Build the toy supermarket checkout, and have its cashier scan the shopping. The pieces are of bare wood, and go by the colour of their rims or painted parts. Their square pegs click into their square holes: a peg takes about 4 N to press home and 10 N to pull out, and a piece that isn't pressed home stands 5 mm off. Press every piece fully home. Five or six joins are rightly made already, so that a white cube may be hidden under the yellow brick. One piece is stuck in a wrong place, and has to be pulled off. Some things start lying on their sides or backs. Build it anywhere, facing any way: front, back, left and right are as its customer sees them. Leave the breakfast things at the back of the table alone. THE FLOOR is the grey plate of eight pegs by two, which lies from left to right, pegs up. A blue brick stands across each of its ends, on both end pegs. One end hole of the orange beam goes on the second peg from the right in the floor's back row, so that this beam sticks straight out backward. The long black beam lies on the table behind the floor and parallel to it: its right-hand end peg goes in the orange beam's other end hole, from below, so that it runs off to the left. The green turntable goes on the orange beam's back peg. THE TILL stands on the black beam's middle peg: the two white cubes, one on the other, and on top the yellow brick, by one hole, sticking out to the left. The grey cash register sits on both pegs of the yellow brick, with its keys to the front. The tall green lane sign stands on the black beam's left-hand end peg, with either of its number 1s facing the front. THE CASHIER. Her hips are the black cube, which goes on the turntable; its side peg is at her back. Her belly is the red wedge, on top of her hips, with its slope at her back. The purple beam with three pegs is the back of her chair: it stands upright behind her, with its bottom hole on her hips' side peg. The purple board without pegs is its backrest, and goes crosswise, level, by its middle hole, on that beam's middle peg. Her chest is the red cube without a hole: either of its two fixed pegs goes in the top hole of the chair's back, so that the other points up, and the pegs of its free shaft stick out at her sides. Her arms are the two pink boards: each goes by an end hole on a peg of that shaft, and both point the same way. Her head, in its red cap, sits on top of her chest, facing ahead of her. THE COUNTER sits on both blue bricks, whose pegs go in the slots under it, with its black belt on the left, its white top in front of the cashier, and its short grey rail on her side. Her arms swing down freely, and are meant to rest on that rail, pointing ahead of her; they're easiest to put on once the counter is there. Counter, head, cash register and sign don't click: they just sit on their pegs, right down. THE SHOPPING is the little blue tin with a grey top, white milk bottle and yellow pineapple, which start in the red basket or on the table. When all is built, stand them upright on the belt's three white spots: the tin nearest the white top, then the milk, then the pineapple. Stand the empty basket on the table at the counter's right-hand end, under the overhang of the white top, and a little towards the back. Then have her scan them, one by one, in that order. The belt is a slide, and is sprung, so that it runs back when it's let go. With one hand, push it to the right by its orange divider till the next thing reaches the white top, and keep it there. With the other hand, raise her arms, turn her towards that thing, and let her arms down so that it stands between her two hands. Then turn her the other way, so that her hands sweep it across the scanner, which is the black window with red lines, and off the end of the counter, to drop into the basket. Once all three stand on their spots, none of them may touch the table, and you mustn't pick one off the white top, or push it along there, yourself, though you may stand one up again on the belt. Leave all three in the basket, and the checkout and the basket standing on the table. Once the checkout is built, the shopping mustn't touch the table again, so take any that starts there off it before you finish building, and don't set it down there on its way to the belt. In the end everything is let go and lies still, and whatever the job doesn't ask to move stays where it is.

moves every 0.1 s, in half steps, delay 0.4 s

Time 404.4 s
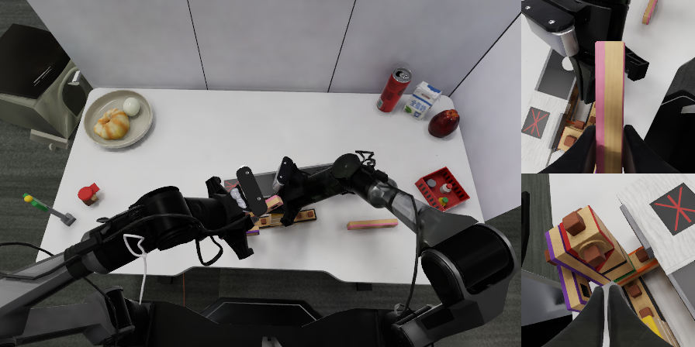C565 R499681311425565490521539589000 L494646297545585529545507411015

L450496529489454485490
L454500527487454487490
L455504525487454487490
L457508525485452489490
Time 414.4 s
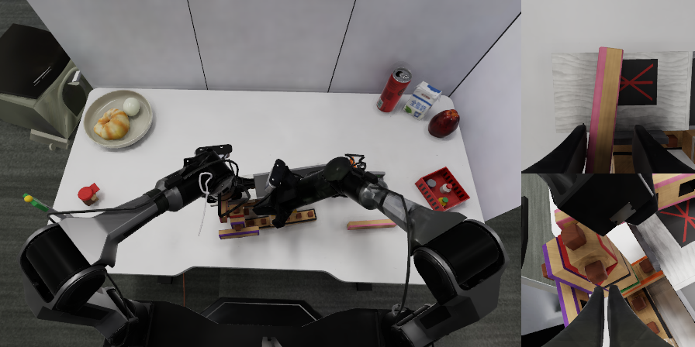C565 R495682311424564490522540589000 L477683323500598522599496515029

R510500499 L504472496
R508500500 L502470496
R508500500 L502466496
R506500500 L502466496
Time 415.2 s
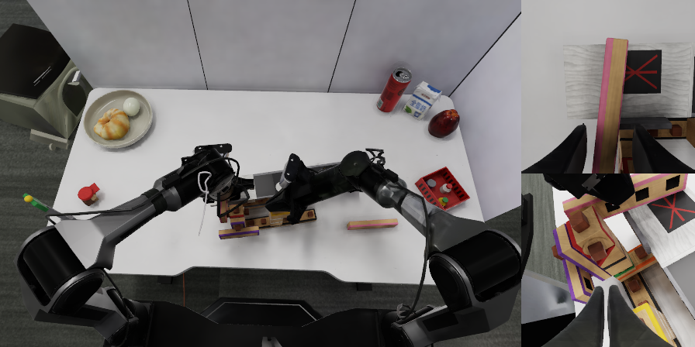C565 R502677312424564490522539589000 L476679321497598519599500514029

L502474496
L502480498
L502484500
L502488500
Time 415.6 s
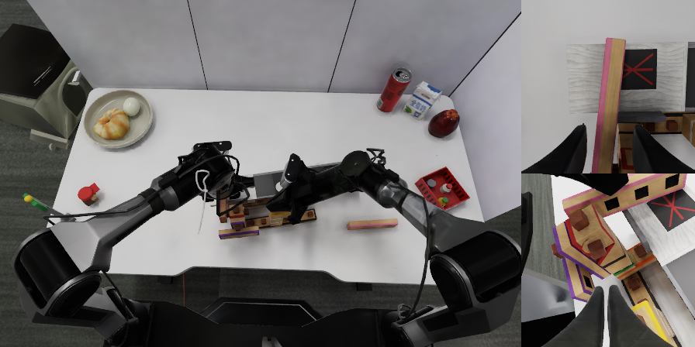C565 R502677312424565490522539589000 L476675321497598520599500514029

L502488500
L504488500
L504488500
L502490500
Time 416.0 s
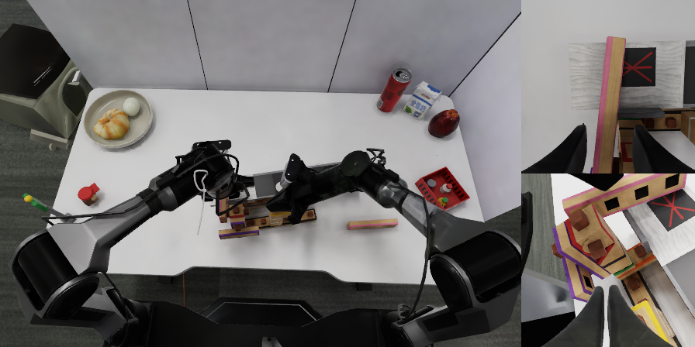C565 R502677311424565490522539589000 L476674321497598519599500514029

L500494500
hold
hold
hold
hold
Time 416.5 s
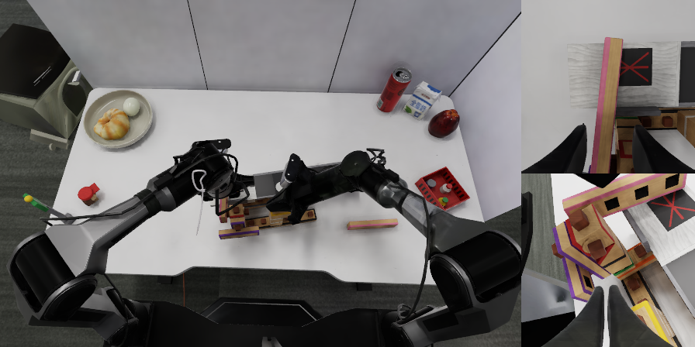C565 R502677311424565490522539589000 L477673321498598520599499514029

R524480499502506494500 L511500479504502502540
R546462495503514490500 L524498458506502502540
R548462495503516488500 L523500456506500502530
R554462493503518488500 L519502453508500504531
R562462492505522486500 L517502447512500503523
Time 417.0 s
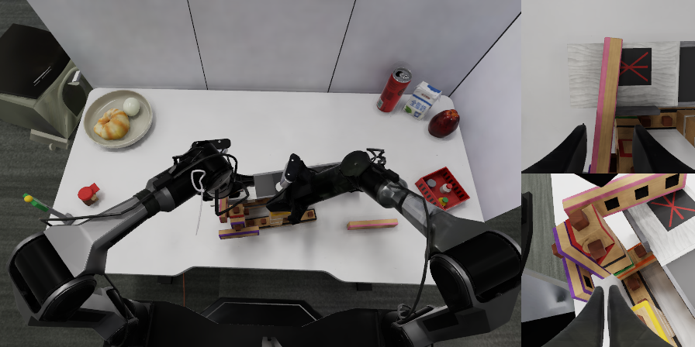C565 R502677311424565490522539589000 L477672321498598520599499514029

R552470493503520488500 L513502455510500503509
R550472493503520488500 L503518482506498504500
R548476493503520490500 L496532504504496504500
R548476495505520490500 L493540512
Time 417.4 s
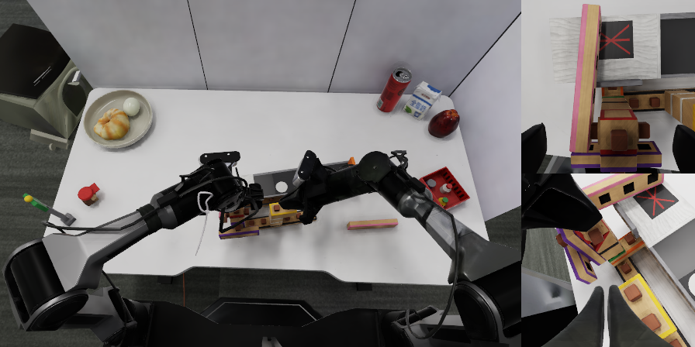C565 R511670311428570499532534588000 L482671312500597524599497512090

R532484498504514492500 L497532514
R516494501502508496500 L499536516
R506500502 L499538516
L497538516
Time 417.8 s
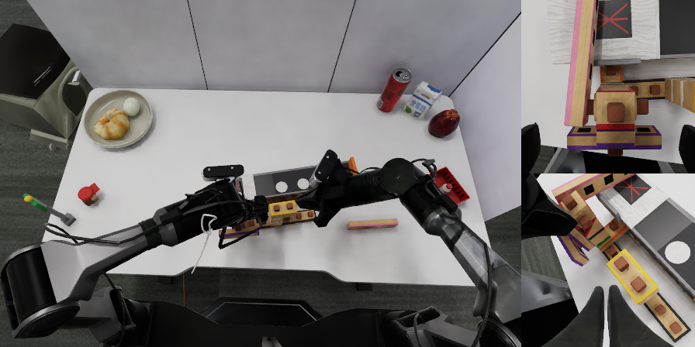C565 R519664309433574510544529585000 L483673307498596526599498512094

L497534514
L497532514
L497530514
L497528512
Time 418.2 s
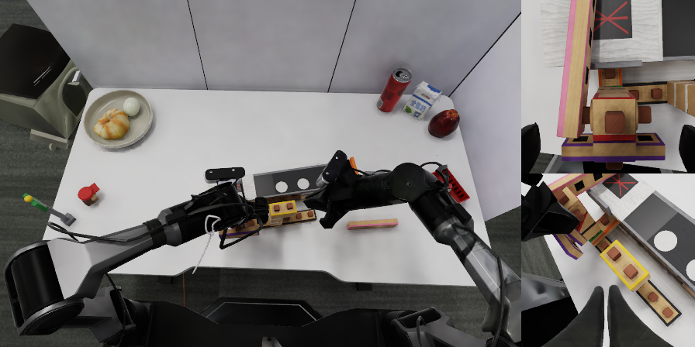C565 R522663309435575513549528583000 L483677308499596527599498512094

L495526512
L495526512
L495522510
L494518508
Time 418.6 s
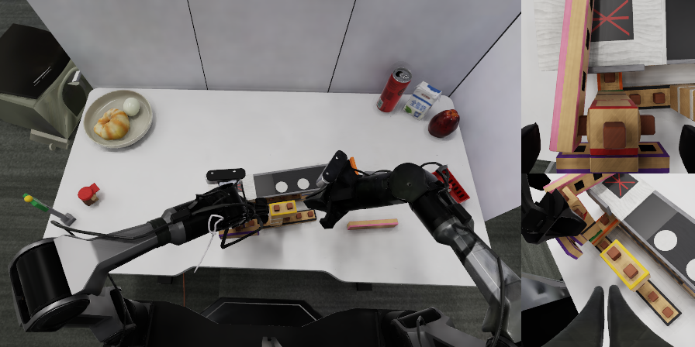C565 R522663309435575513549528583000 L484680309499596527599498512094

L496516508
L496514508
L494514508502500502460
L496512506500500502460
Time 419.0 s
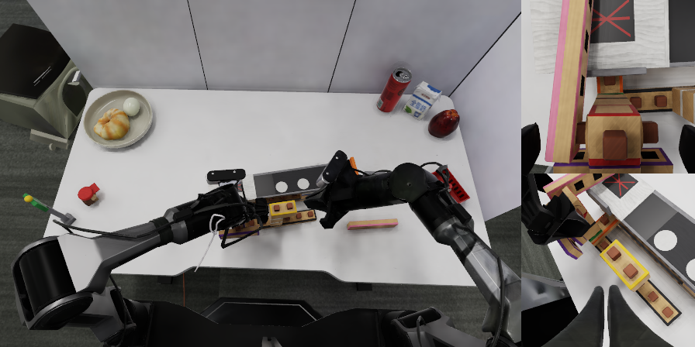C565 R522663309435575513549528583000 L483682310499596527599498512094

L498506504500500500475
L498504502500500502492
L498504500500500502492
L498504500500500502492
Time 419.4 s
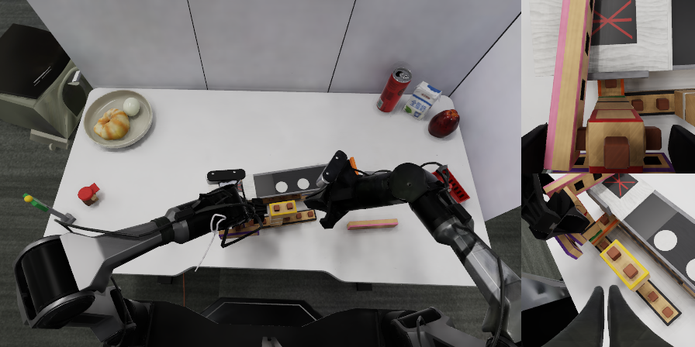C565 R522663309435575513549528583000 L483683311498596528599498512071

L498504500
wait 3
L498502500498500500515
L498502498498500500515
L498500500500500500510
L504492500
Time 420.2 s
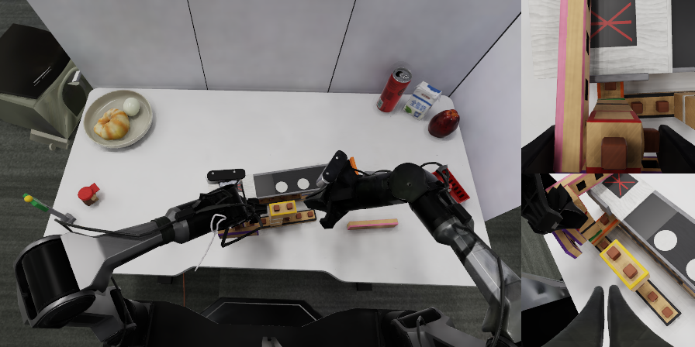C565 R522663309435575513549528583000 L483683311498596528599498512062

L504492500
L504492500
L504492500
R510528493495494486514 L504484498
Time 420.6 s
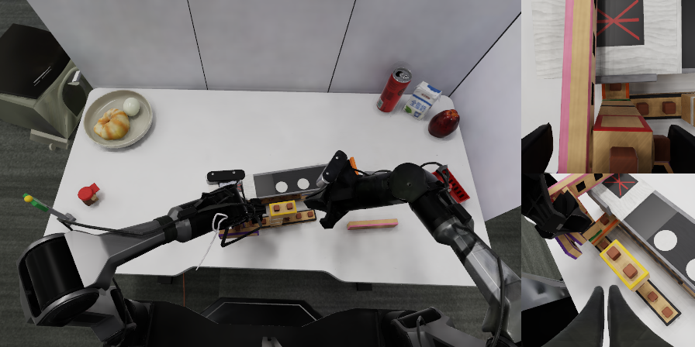C565 R522663309435575513549528583000 L482685311496596527599500512077

R521556485490488473507 L506478494
R517554485490488475500 L506480494
R523560485490486469500 L505472490
R531564480488482465505 L503464486
R541570479487480457509 L501444480
R547568483489480455507 L501432476
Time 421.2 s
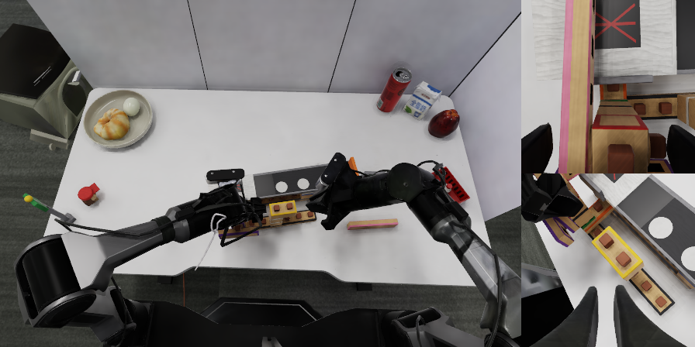C565 R525667308442580511549525584007 L483683311498596528599499512077

R549562487493480454507 L501450480
R552556491495478454505 L499474484
R554552495495478454508 L499492488
R558548496495478454506 L501496490
